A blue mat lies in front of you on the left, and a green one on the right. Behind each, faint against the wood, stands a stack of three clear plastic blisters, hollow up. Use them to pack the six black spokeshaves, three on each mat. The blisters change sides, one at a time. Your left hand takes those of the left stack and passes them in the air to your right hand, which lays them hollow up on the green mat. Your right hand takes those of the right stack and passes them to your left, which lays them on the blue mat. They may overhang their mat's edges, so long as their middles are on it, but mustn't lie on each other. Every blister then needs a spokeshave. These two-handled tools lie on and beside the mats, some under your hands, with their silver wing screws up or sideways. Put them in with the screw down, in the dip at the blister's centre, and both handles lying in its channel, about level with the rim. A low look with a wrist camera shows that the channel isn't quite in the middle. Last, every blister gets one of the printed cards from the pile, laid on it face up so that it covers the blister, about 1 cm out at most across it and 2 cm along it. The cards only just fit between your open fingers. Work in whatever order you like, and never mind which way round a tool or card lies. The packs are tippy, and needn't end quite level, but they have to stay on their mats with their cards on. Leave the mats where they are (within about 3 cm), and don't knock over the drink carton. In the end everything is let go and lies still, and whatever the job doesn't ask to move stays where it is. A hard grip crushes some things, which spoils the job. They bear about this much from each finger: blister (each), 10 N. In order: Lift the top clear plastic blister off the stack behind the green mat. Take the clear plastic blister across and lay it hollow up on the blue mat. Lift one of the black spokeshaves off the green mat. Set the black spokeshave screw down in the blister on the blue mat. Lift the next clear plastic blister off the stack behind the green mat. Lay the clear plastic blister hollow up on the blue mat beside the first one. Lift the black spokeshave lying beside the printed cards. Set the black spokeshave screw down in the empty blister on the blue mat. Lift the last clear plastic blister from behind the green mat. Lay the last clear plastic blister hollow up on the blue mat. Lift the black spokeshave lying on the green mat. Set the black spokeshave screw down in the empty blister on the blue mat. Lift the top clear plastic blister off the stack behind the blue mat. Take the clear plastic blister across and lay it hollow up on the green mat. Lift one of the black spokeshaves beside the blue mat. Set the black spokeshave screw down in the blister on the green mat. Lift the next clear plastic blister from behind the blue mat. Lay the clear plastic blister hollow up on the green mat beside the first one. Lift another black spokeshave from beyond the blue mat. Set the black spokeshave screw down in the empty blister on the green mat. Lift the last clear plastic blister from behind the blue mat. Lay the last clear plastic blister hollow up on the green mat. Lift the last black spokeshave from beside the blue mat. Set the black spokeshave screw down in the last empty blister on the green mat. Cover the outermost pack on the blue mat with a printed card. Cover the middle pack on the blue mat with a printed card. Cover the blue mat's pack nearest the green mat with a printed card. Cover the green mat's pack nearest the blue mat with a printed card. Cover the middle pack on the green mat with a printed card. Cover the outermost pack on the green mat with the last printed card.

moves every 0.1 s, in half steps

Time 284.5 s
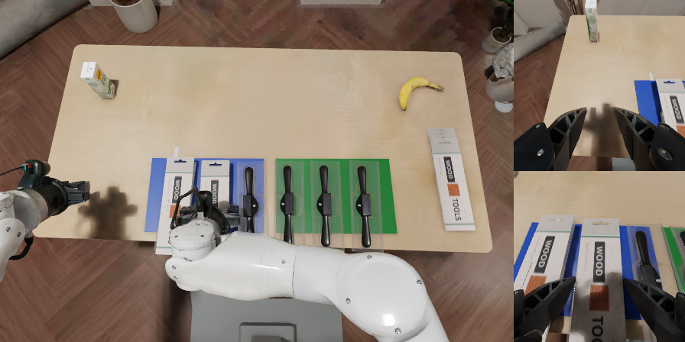C573 R472704291499586551600500502074e543619244 L394680300500586550600500500042e384602193

hold
hold
hold
R500500498500500500514
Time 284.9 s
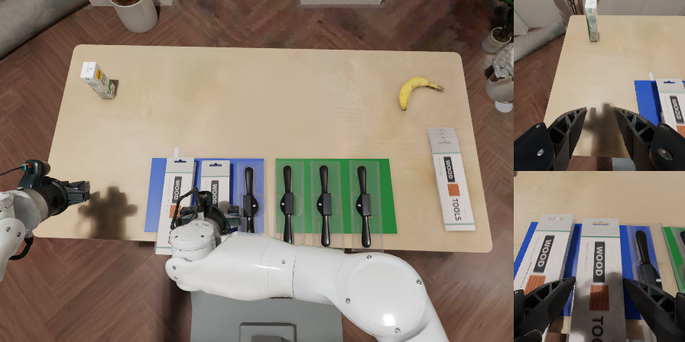C573 R472704290499586551600500502074e543619244 L394680300500586550600500500042e384602193

R500500500500500500506
R500500500500500500505
hold
hold
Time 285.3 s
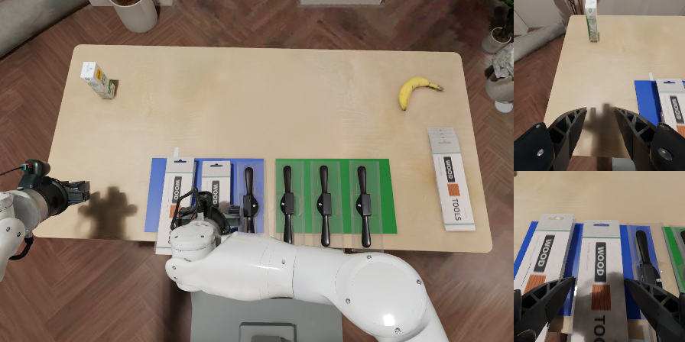C573 R472704290499586551600500502079e543619244 L394680300500586550600500500042e384602193

hold
hold
hold
R500492500
R500484500
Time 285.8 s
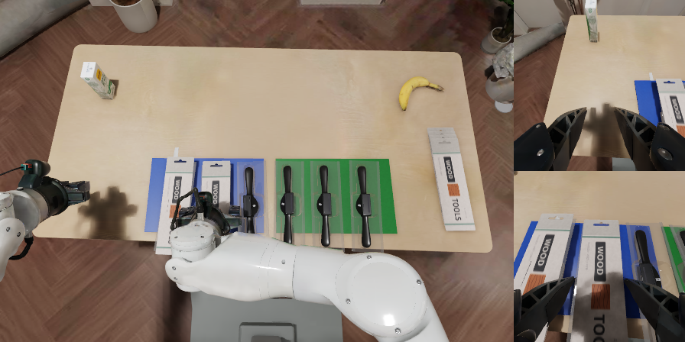C573 R472704290499586551600500502079e544618244 L394680300500586550600500500042e384602193

R508462503
R518446505
R543432511
R561424512
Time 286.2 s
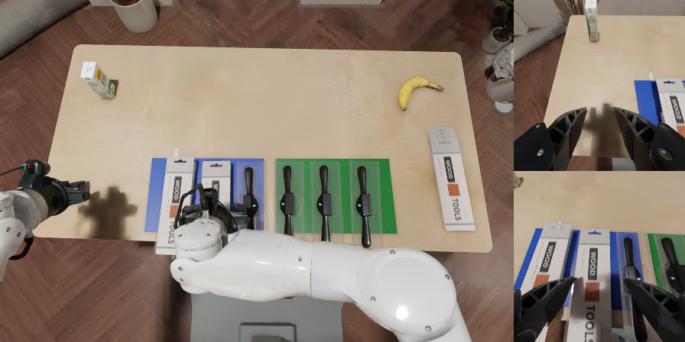C573 R478694290499586551600500502079e551613246 L394680300500586550600500500042e384602193

R581420517
R591422518
R585438519
R573452515
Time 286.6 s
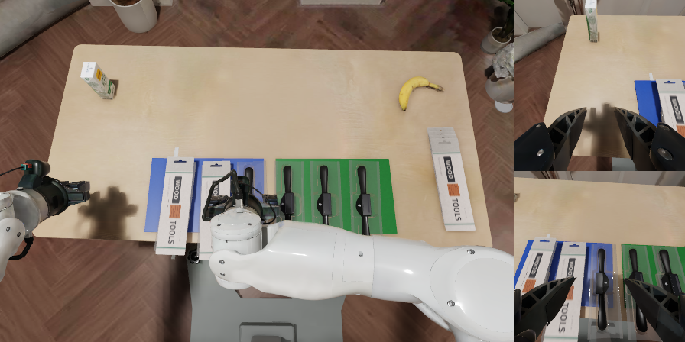C573 R494681292499586551600500502079e568605246 L394680300500586550600500500042e384602193

R555466511
R553476511e545468489
R559486508e547472485
R567496512
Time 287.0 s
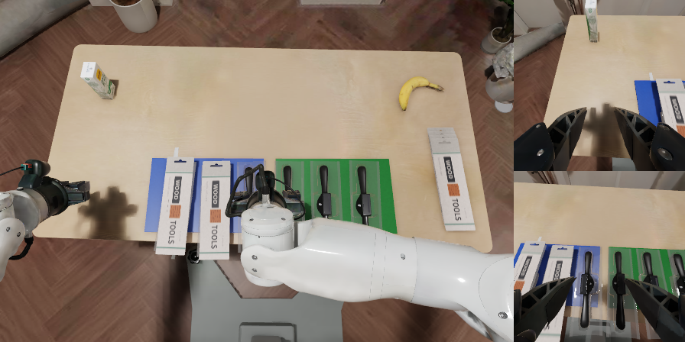C573 R505678294499586551600500502079e578600243 L394680300500586550600500500042e384602193

R563504510
R561508508
R559508506500500498500
R561508506
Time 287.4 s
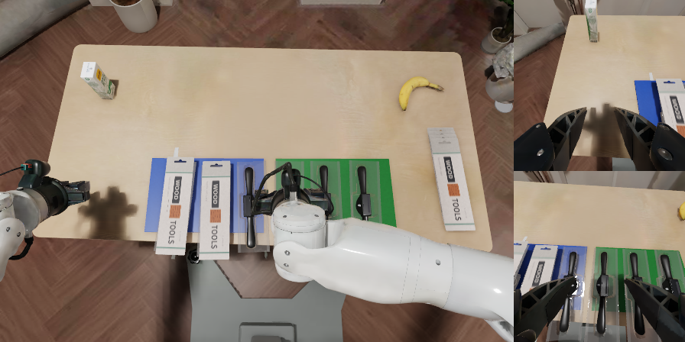C573 R517680295499586551600499503079e587600239 L394680300500586550600500500042e384602193

R559508508
R561508508
R561508506
R561508506
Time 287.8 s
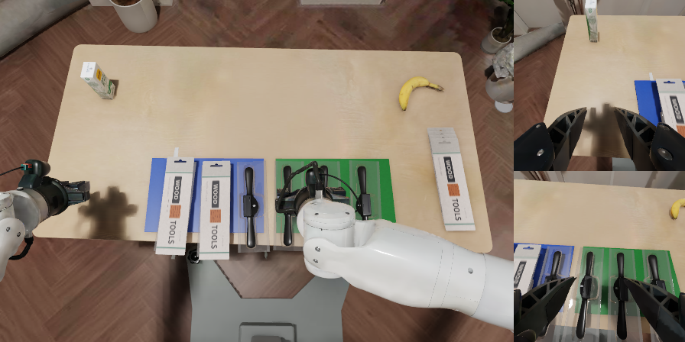C573 R528682296499586551600499503079e595600234 L394680300500586550600500500042e384602193

R559508508e540514469
R559508508e538516470
R558512504
R558512504
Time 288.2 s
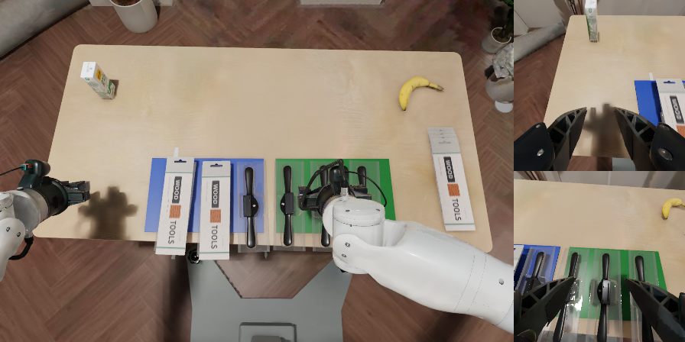C573 R540684298499586551600499503079e603601228 L394680300500586550600500500042e384602193

R560512504
R560512504
R563510506
R563510506498502498500
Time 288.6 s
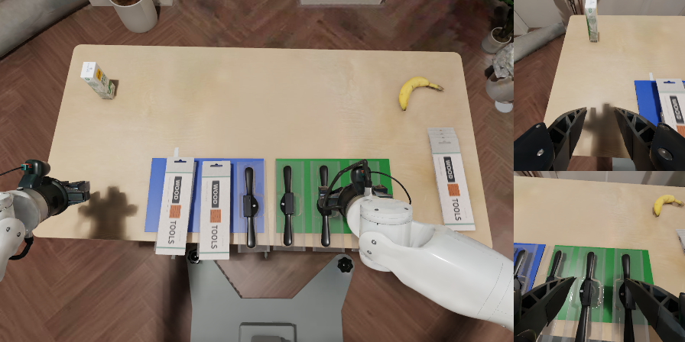C573 R551687299499586551600499503079e608602222 L394680300500586550600500500042e384602193

R563508508
R561508510e524512468
R563508508e524514468
R560512504
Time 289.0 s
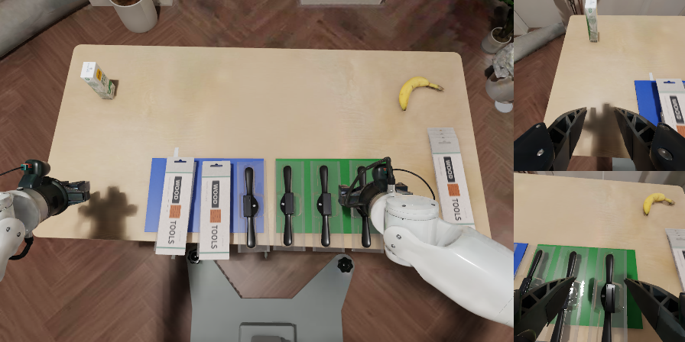C573 R563689300500586551600498503079e613603216 L394680300500586550600500500042e384602193

R561512506
R563512506
R562512504
R563512506
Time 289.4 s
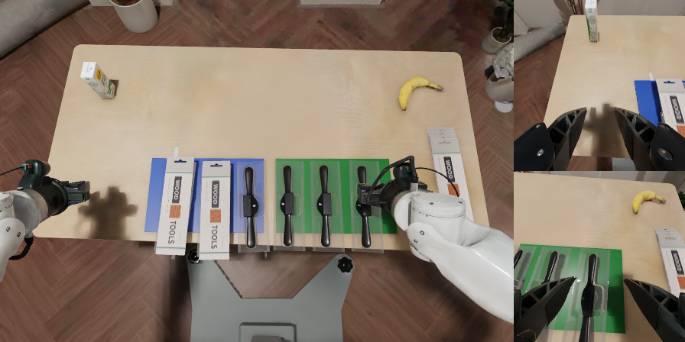C573 R574691302500586551600499503079e616603212 L394680300500586550600500500042e384602193

R563512506
R562512504
R562512504
R562512504
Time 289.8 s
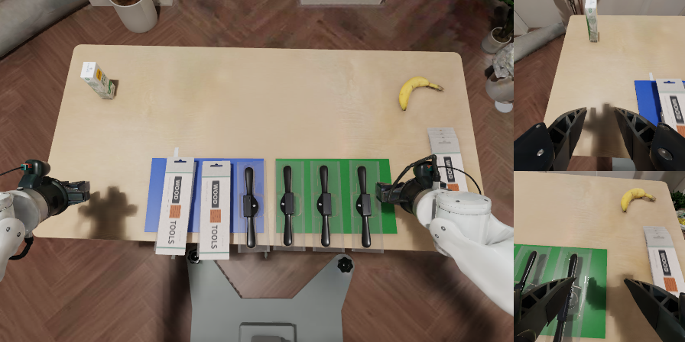C573 R586693303500586551600499503079e618604208 L394680300500586550600500500042e384602193

R562512504e507514484
R562514504e507514484
R560514504
R560512504
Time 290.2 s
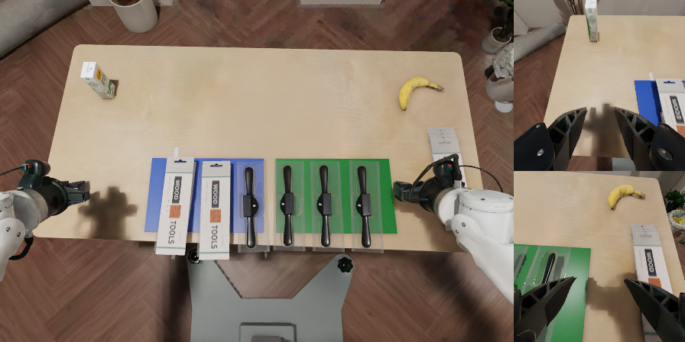C573 R597696304500586551600499503079e619605206 L394680300500586550600500500042e384602193

R562510504
R562514504498504498500
R562514504
R558512504
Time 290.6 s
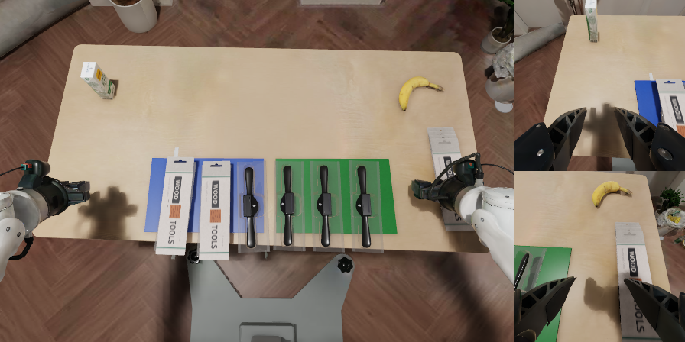C573 R610698305501586550600498502079e619606205 L394680300500586550600500500042e384602193

R558512504
R556512504
R548512505
R534508506
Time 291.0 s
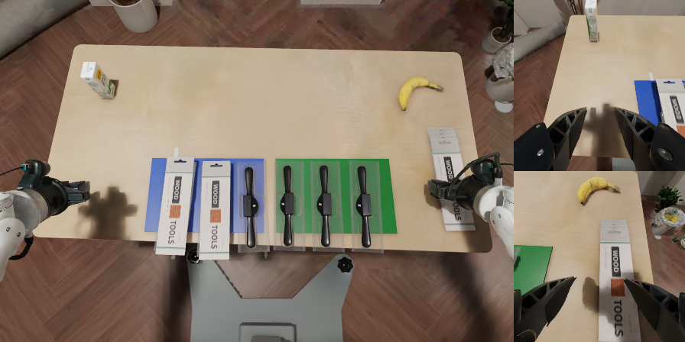C573 R620700306501587550600498502079e619606206 L394680300500586550600500500042e384602193

R526506504
R524504504e498512500
R522504503e498512500
R512504501
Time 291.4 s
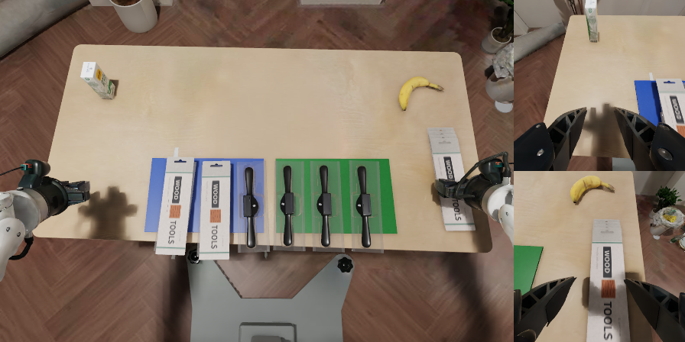C573 R625701306501587550600498501079e618608206 L394680300500586550600500500042e384602193

R512504501
R510502503
R510502503
R508502501
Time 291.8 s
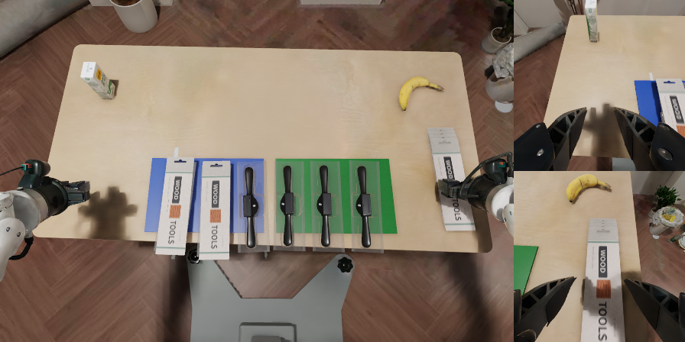C573 R627702307501587550600498501079e618608207 L394680300500586550600500500042e384602193

R508502501
R508502503
R508502503
R504500502
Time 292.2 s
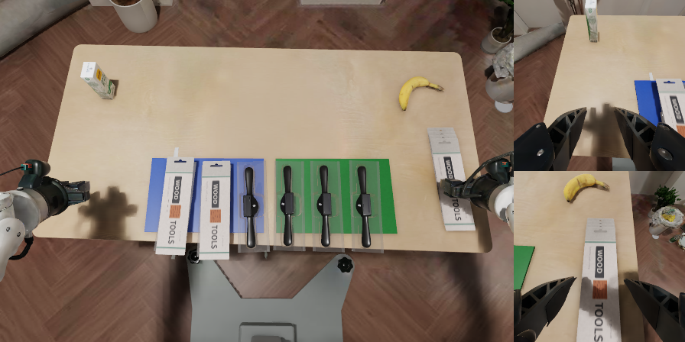C573 R628702307501587550600498501079e618608207 L394680300500586550600500500042e384602193

hold
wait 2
R500504502
R500508504
R500518506
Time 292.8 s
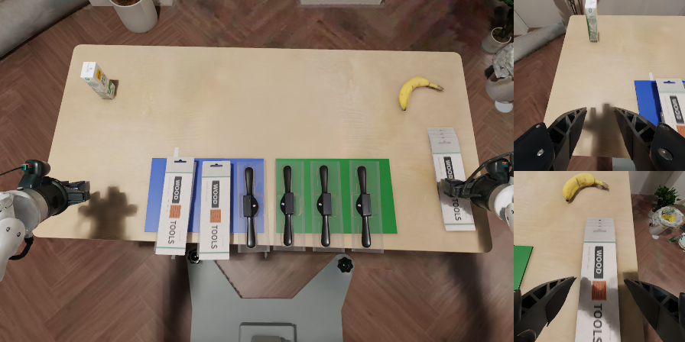C573 R629703307501587550600498501079e617609208 L394680300500586550600500500042e384602193

R499524508
R498526506
R498522504
R498518502
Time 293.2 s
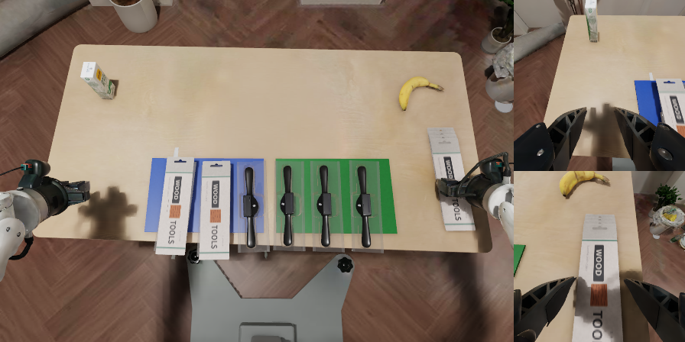C573 R629707309501587550600498501079e615611211 L394680300500586550600500500042e384602193

R498514500
R498512500
R498512500
R498512500
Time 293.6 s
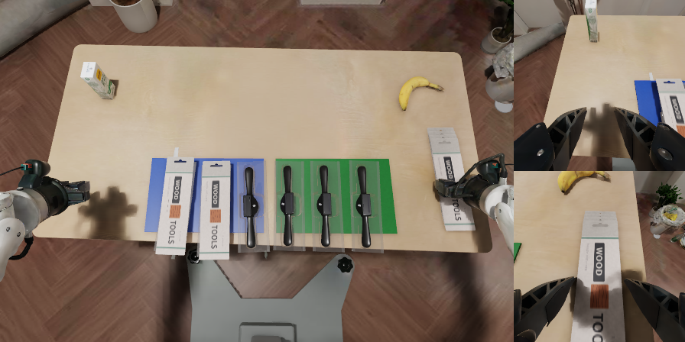C573 R629709309501587550600498501079e615612212 L394680300500586550600500500042e384602193

R498510500
R500510500
R500506500
hold
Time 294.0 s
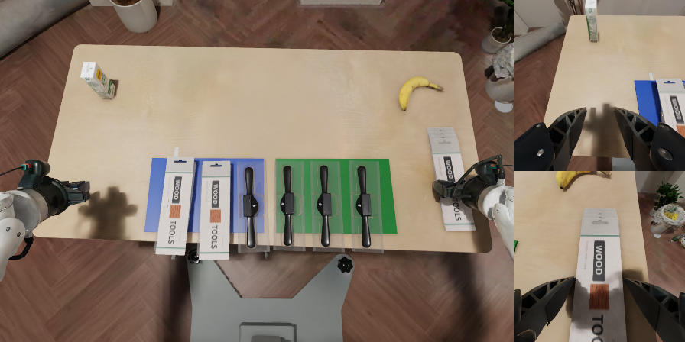C573 R629711309501587550600498501079e614613212 L394680300500586550600500500042e384602193

hold
hold
R498500502500498500488
R498500502500498500488
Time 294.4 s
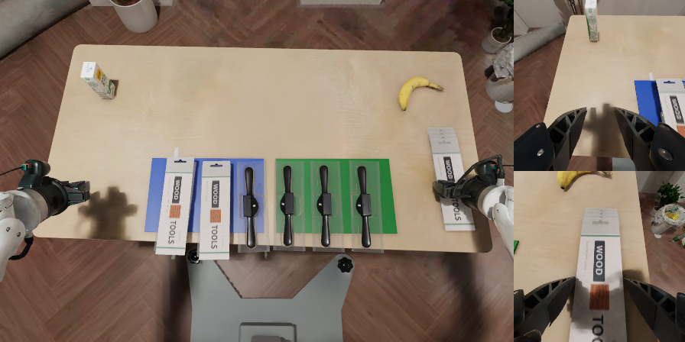C573 R629711309501587550600498502074e614613212 L394680300500586550600500500042e384602193

R500500500500500498493
R500500500500500498493
R498500500500500500493
R498500500500500500504
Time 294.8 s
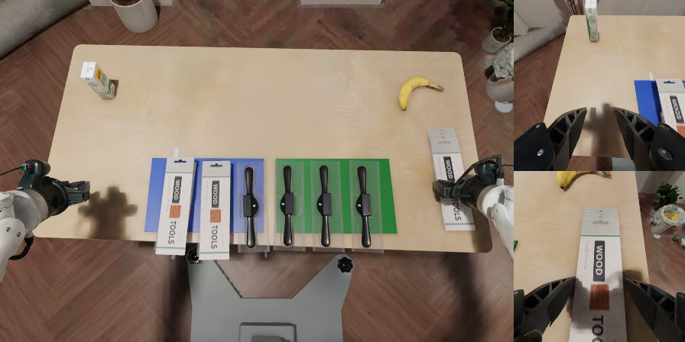C573 R629711309502587550600497502074e614613212 L394680300500586550600500500042e384602193

hold
R500500500500500500490
hold
R500496500500500500504
R500492500
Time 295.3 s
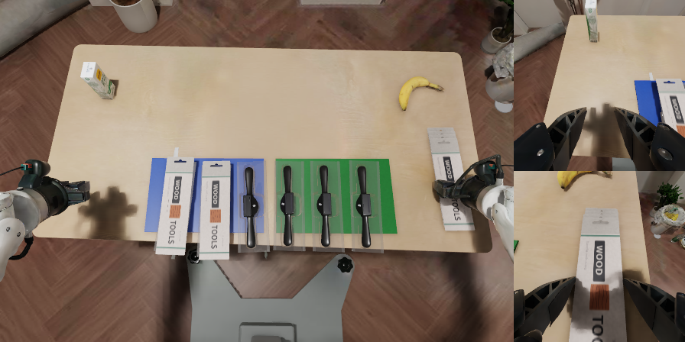C573 R628711309501587550600497502074e614613212 L394680300500586550600500500042e384602193

R500474500
R500456500
R482438501
R466426500
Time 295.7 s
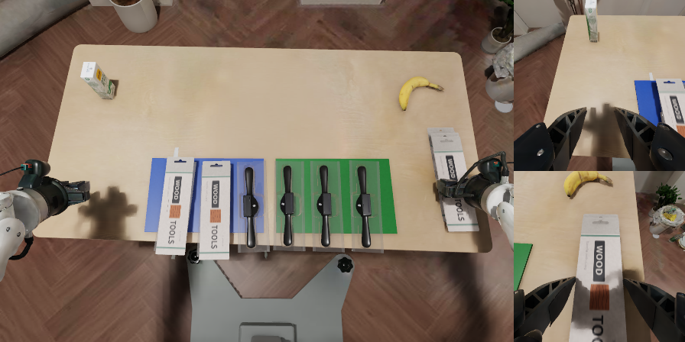C573 R625703307502587549600497502074e617609209 L394680300500586550600500500042e384602193

R438422498
R424424497
R411430494
R411434494
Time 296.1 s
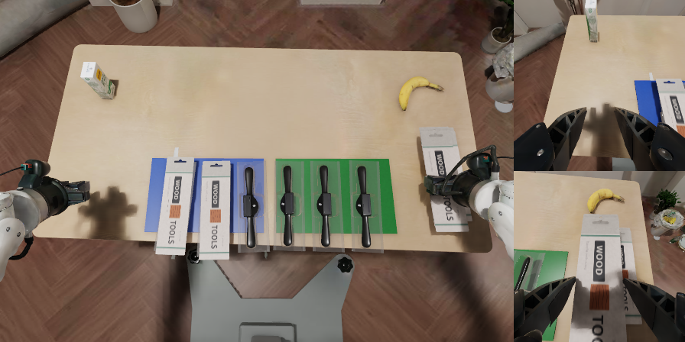C573 R610690305502587549600497501074e620605203 L394680300500586550600500500042e384602193

R417450493
R428464495e502506496
R458482497e500508498
R459500493500502502500
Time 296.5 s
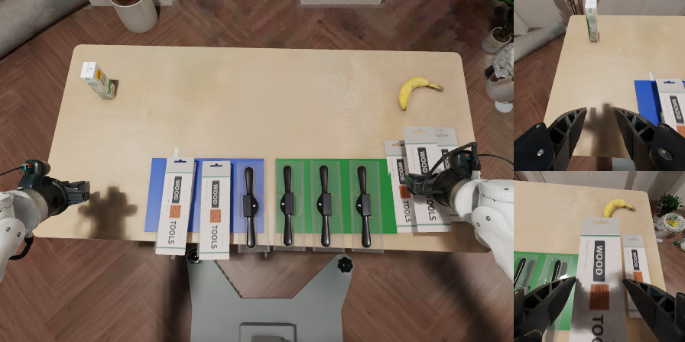C573 R597683304502587550600497501074e620605203 L394680300500586550600500500042e384602193

R455506491
R439506492
R439506494
R439506494
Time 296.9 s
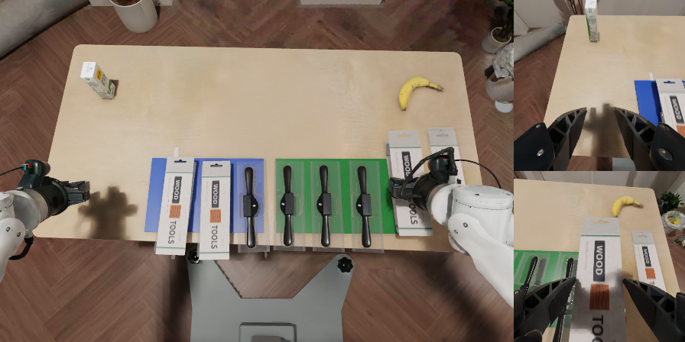C573 R587685302502587550600497500074e619605205 L394680300500586550600500500042e384602193

R441506494
R441506494
R441506492
R439506492
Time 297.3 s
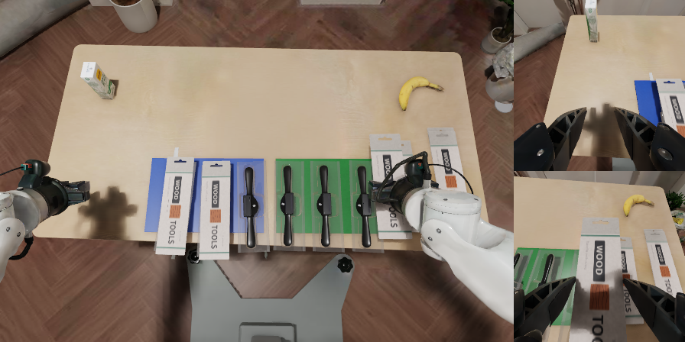C573 R576686301502587550600497500074e617607209 L394680300500586550600500500042e384602193

R439506494
R439506494e483522523
R439506492e483524523
R437512490
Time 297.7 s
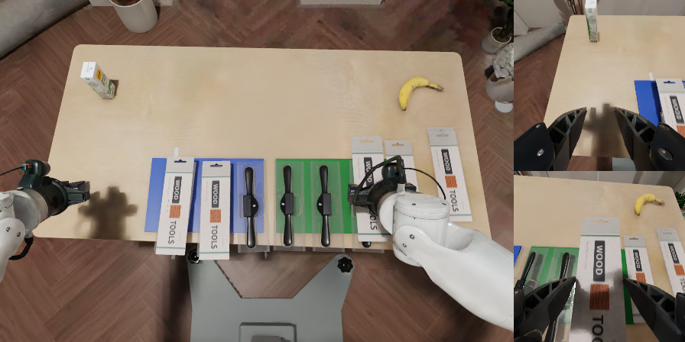C573 R565687299502587550600497500074e614610213 L394680300500586550600500500042e384602193

R439510490
R439506492
R439506492500500500500
R439508492
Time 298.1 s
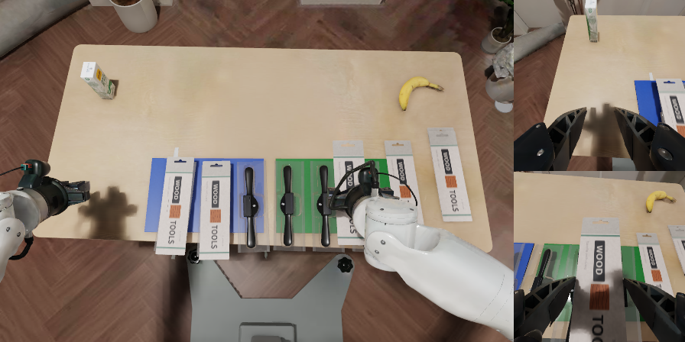C573 R553689298503587550600497499074e610612219 L394680300500586550600500500042e384602193

R437508492
R437506492
R439506492
R439506492e468528526
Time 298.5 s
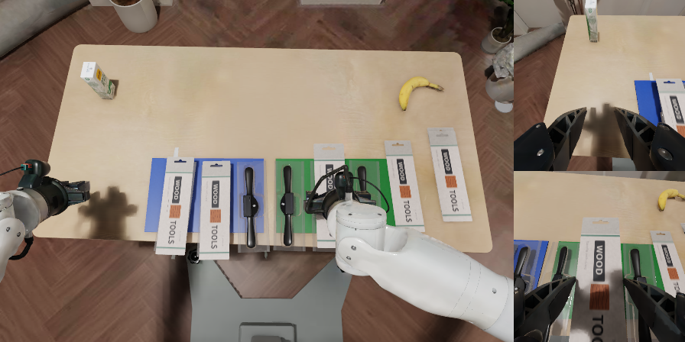C573 R542690296503587550600497500074e604615225 L394680300500586550600500500042e384602193

R439508492e465528524
R439510492500502502500
R441508492
R441506492
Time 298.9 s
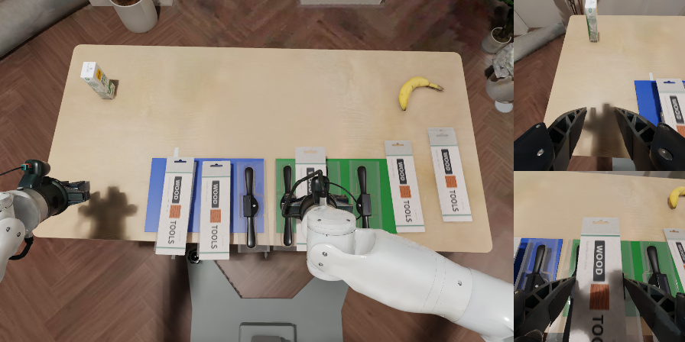C573 R530691294503586550600497499074e597619230 L394680300500586550600500500042e384602193

R445506493
R464506496
R472504498
R476504498
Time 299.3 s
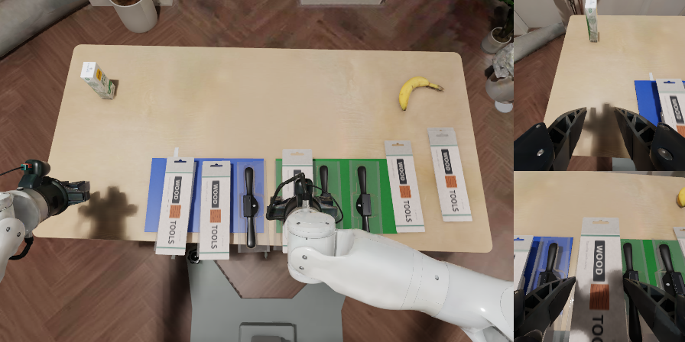C573 R523692293503586550600497499074e592620233 L394680300500586550600500500042e384602193

R474504498
R486502499e485486513
R488502499e487484513
R488498505
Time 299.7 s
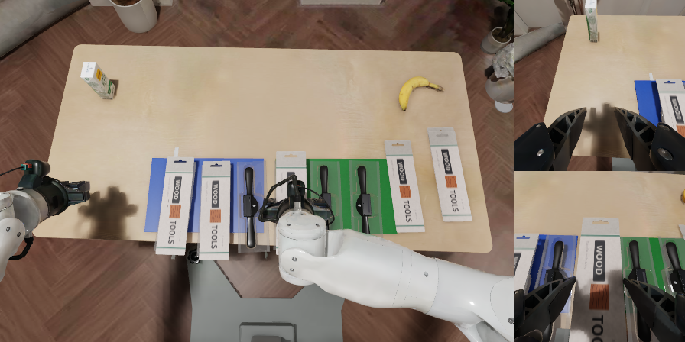C573 R519693292502587550600498499074e589619235 L394680300500586550600500500042e384602193

R486498503
R490500501
R490500501
R490502501e487484511
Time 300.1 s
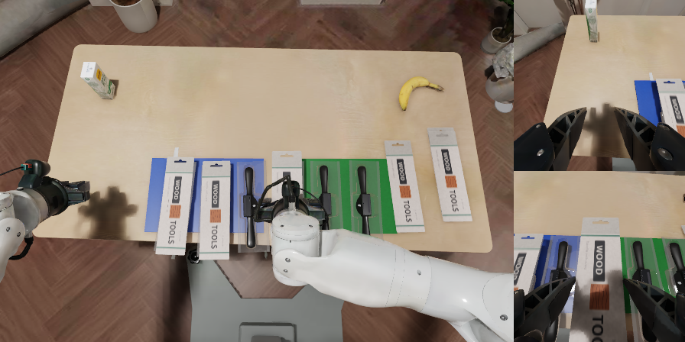C573 R517693292502587550600498499074e587619236 L394680300500586550600500500042e384602193

R490502501e487482513
R496496506
R498496504
hold
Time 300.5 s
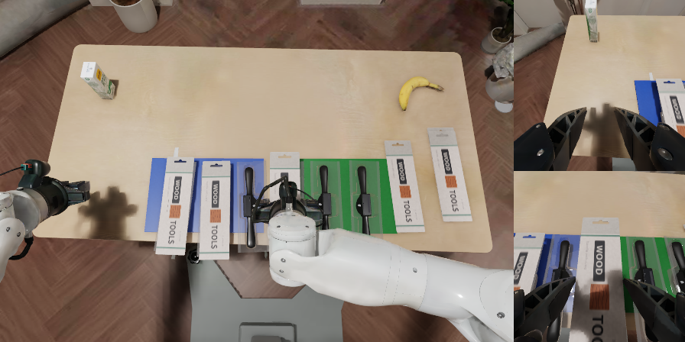C573 R516693292502587550600498499074e586617237 L394680300500586550600500500042e384602193

hold
R496500502
R490502503
R478504503
R468506502500498500500
